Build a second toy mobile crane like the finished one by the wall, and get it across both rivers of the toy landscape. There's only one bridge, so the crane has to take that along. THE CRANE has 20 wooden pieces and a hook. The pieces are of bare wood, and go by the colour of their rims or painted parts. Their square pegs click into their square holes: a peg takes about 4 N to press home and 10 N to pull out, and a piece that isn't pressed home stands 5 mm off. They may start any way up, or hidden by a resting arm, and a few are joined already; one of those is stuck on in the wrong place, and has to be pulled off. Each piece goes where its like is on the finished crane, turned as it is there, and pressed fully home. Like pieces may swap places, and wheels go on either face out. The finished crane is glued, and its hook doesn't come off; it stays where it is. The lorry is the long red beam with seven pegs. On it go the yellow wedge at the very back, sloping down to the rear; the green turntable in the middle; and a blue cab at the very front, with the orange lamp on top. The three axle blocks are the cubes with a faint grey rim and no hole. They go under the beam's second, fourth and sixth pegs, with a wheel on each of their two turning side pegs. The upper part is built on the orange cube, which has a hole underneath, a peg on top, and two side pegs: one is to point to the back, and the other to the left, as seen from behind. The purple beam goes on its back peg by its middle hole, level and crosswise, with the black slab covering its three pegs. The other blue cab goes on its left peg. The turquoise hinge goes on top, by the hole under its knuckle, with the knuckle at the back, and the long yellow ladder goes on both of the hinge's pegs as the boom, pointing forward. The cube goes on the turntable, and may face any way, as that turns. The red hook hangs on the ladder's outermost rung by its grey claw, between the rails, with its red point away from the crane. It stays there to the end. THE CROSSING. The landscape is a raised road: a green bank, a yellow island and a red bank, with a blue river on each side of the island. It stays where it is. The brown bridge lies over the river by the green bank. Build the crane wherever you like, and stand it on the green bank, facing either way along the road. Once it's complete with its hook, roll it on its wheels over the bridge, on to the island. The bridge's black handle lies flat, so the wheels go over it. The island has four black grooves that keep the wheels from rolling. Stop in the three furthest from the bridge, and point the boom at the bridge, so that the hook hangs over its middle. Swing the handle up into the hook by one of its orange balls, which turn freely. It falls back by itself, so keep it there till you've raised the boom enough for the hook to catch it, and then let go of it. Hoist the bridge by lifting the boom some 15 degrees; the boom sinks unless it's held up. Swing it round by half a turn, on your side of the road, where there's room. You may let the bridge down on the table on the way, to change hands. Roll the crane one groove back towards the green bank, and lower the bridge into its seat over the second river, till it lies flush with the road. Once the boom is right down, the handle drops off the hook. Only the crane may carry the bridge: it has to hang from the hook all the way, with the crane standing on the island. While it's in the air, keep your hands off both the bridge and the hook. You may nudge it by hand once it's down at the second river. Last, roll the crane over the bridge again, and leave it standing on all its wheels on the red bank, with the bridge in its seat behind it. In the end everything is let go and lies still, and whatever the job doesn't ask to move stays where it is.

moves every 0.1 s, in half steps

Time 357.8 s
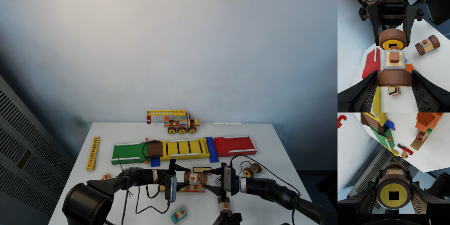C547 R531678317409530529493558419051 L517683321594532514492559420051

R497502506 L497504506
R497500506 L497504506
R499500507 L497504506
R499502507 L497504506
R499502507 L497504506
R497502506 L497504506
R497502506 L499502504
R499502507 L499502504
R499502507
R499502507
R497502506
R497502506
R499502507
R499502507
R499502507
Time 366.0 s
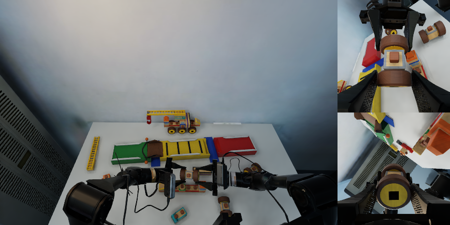C547 R524686323404522520496559419051 L513688326589540521495556417051

R484496499 L525468472503516486490
R486496497 L527468470506516486490
R489496497 L525468472504516487490
R489496497 L525468472504516487490
R489496497 L525468472506516486490
R489496497 L525468472506516486490
R489496497 L525468472504516487490
R489496497 L525468472504516487490
R489496497 L525468472506516486490
R497488489499504496490 L525468472506516486490
R508480480500510492490 L525468472504516487490
R515476476500512492490 L525468472504516487490
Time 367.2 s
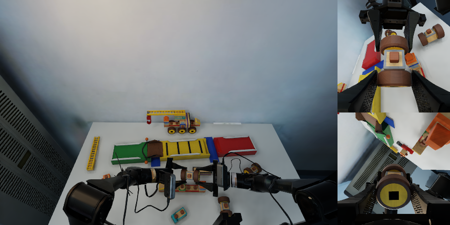C547 R525684322406524523496559420051 L515687325591538519494556418051

R517480477499510493490 L520474477504512490490
R516484482500510494490 L513480484504510493490
R514486486500508494490 L508486489504506496490
R511492491499506496490 L504490493
R511494491499506496490 L500496497
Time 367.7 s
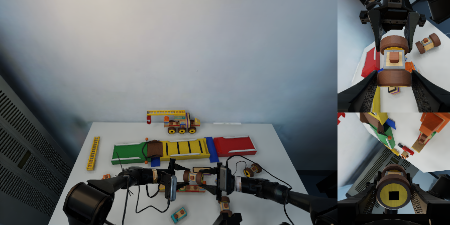C547 R527681318408527528494560420051 L517684322593533514492557419051

R511492491499506496490
R514492491499508496490 L497498503
R516494493499508496490 L494502506
R513498496500506497490 L492506509
R510500499 L490508510501494504490
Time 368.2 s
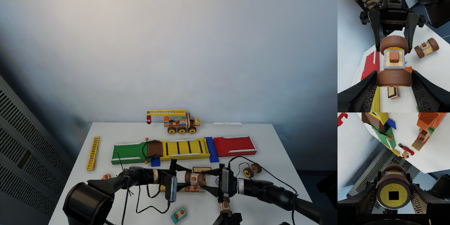C547 R529679317409528530493561421051 L519682320594531512491558419051

R508502503 L489510511501494504490
R508502503 L490510513501494504490
R508502503 L489510514501494504490
R507502504 L487510513500494506490
R507504504 L487510513500494506490
R507504504 L489510514500492506490
R507502504 L489510514500492506490
R507504504 L489512514500494506490
R507504504 L489512514500492506490
R507502504 L489510514500492506490
R507502504 L489512514500494506490
R507504504 L489512514500494506490
R507504504 L489510514500492506490
R507502504 L489510514500492506490
R507504504 L489512514500492506490
R507504504 L489512514500494506490
R507504504 L489510514500494506490
R507502504 L489510514500492506490
R507504504 L489510514500492506490
R507502504 L489512514500492506490
R507502504 L487512513500494506490
R507504504 L487512513500492506490
R507504504 L489512514500492506490
R504504504 L487512513500494506490
R501506507499500501490 L487512513500492506490
R497510511500498503490 L487512513500492506490
R493512516501496504490 L487512513500494506490
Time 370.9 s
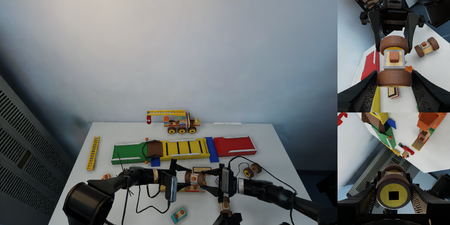C547 R528680317408527530493561421051 L518683321594532512491558419051

R492510514501496504524 L489508511501494504490
R493506510501496504524 L492506509
R497502506501498501519 L494504506
R499494504 L494504506
R506490500 L493504507
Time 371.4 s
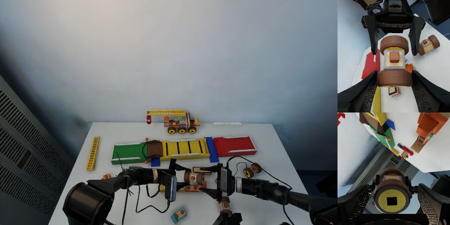C547 R528682318408527528493560421074 L518683321594533513491559420051

R513486499 L493504507
R531470494 L493504507
R545456486504498504500 L493504507
R540424506513504510500 L493504507
R527398530523510517500 L494504506
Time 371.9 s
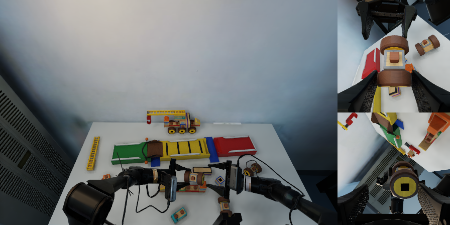C547 R535676319408524532489563423074 L518683321594533513491559420051

R517368551531516525500 L494498525508486503490
R514352559535520530500 L493490547516478504490
R519338555537522534500 L485478586530458510490
R521332547537522537500 L478468616537442514490
R527330532538518538500 L476464637535436518490
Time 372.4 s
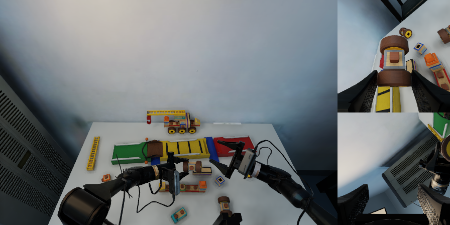C547 R539644332413494549464575445074 L516679335586532539505571430051

R530328521537518540500 L476466646528434523490
R534328506538516538500 L485480637514440525490
R538328493538514538500 L495496627499444527490
R537348486534510534500 L512520596482456527490
R534366480530508530500 L523536568470466527490
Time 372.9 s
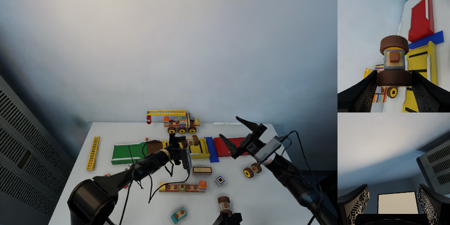C547 R545615334423463552441573466074 L515675359561539569518578440051

R524412482520506520500 L547548524460482526490
R514450486514502511500 L565554494452492523490
R506476492507502504500 L589552456446506517490
R501484493 L603548430442518513490
R500486494 L616542409443530506490
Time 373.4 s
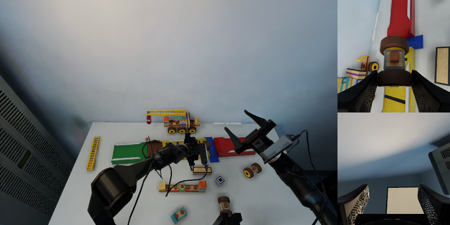C547 R548605333428453551434570473074 L532684357552568551510555417051

R500488494 L621536401446536500490
R501488496 L628544411449538497490
R501488496 L634554425453538496490
R500488494 L633566429456540493490
R500488494 L630572426458540492490
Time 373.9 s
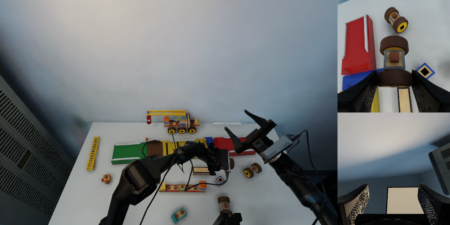C547 R548605333428453551434570473074 L559695342563576513489526404051

R500488494 L626572416458542489490
R500488494 L623568408458544486490
R500488494 L600566413465540487490
R500490494 L576564423470534487490
R500494497 L541552448480524492490
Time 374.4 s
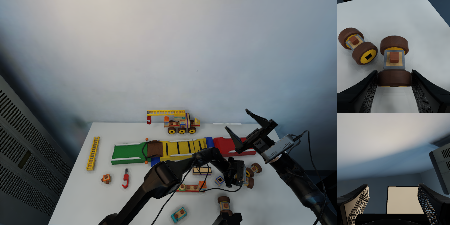C547 R548604332428452551434571474074 L581712329569570481469505405051

L518538467490514496490
L504522482496510499490
L501512484496508499490
L500506486497506500490
L499508487496506501490
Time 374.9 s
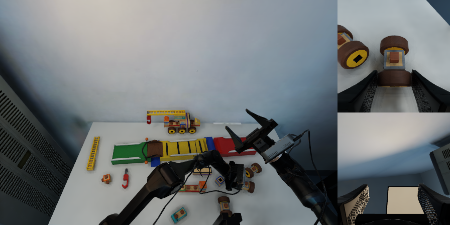C547 R548603332429452551434571474074 L582716327569569478466504406051

L499508487496504501490
L499508487496506501490
L499508487496506501490
L499508487496506501490
L497508486496506501490
L496508487496504501490
L496508487496504501490
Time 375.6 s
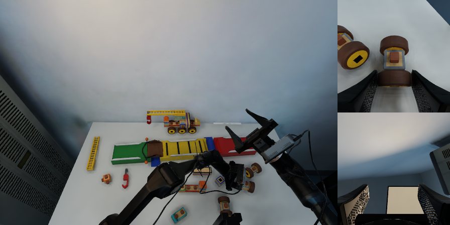C547 R548603332429452551434571474074 L583716327569569478466504406051

L496508487496504501490
L496508487496504501490
L496508487496504504490
L496508487496504504490
L496508487497504503490
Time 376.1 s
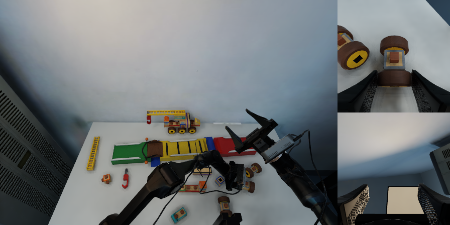C547 R548603332429452551434571474074 L583716327569568477466503406051

L496508487497506503490
L496508487497506503490
L496508487497506503490
L496508487497506503490
L496508487497506503490
L496508487497506503490
L496508490
L496506490
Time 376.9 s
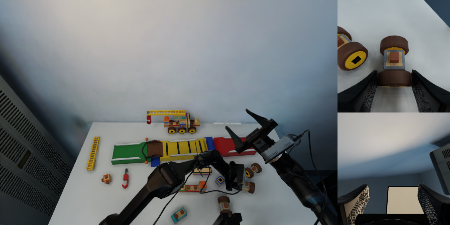C547 R548603332429452551434571474074 L583716327569568476465503406051

L496506493
L496506493
L496508493
L497508494
L497506494
L496506493499500501514
L496506493499500501508
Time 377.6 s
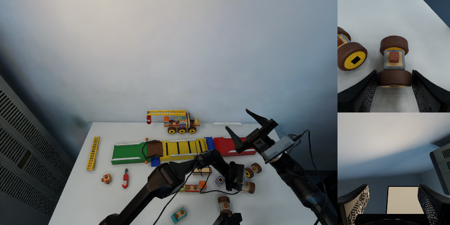C547 R548603332429452551434571474074 L582716326569569476464503407056

L494506494499500501506
L496500499
R511502511499510501489 L486486503
R521502524496520504489 L476472507
R543514551484540504494 L459450524500496500500
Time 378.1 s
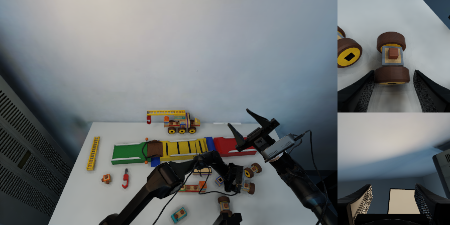C547 R550603334433451556432570479064 L580716325567569474464501407059

R560530573476556504500 L449428543501494499500
R558562595460558497500 L431428581504484499500
R548590607450554493500 L418436608506474500500
R529618605441542486500 L404446622504468501500
R514632602436532482500 L397450623504466501500
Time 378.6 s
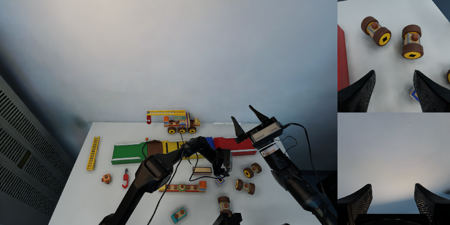C547 R559613350456469585427568487063 L568705340570570483473504404059

R497648585432522478500 L390450616504466501500
R485656567432514475500 L387448611506466503500
R470660538431504470500 L380450604506464503500
R462660518431496470500 L376450596506464503500
R450656493432486472500 L373452588506464503500
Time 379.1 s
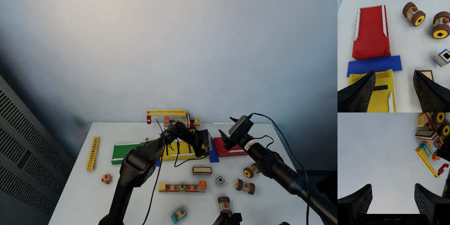C547 R556646362464523590438566459063 L545696363570571503496507400059

R443652475432480472500 L373452582506464503500
R433642451432470475500 L404462560504472501500
R426634435433464479500 L434472538503480500500
R422618414436458482500 L465484518501490501500
R421608401438454483500 L483490506
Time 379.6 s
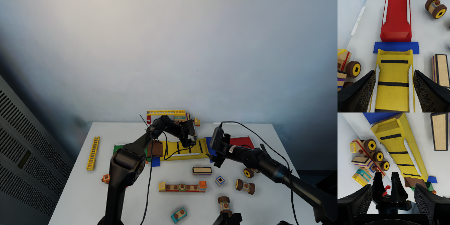C547 R541676349455570555464542417063 L527690375567572516513510401059

R421590387439448487500 L490492501
R422576377439444493500 L494490500
R422564405448450496500 L496490501
R421560438455458497500 L496490501
R424568506470476496500 L496488501
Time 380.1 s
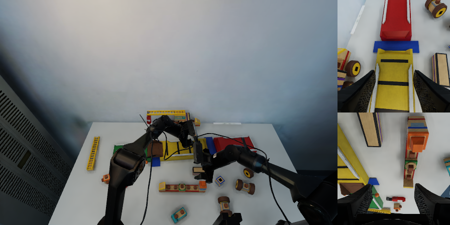C547 R525690331447584511495509401063 L527690375567573516513510401059

R427578557482490496500 L496488501
R442570567490498496500 L496488501
R459558558496500496500 L496488501
R477534534 L496488501
R490518518 L496490501
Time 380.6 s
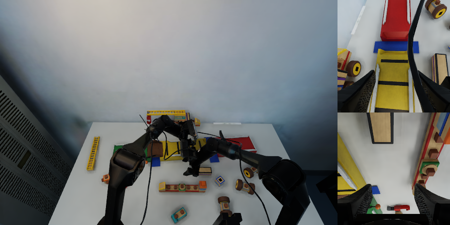C547 R514702340449586500499499400063 L527689375567572516513510401059

R497508508 L496494501
R500506506 L496500501
R500506506 L496502501
R500508506
R500506506
R500506506
R500506506
R501508504
R501508504
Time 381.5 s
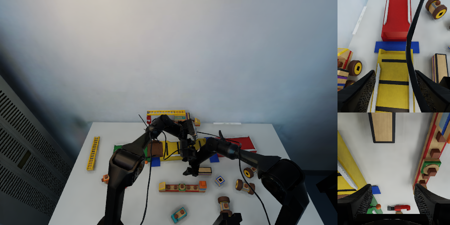C547 R514702340449586500499500400063 L526689375567572517513510401059

R501506504
R503506503
R503506503
R503506503
R501506501
R501506501
R501506501
R501506501
R501506501
R501504501
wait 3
R501506487
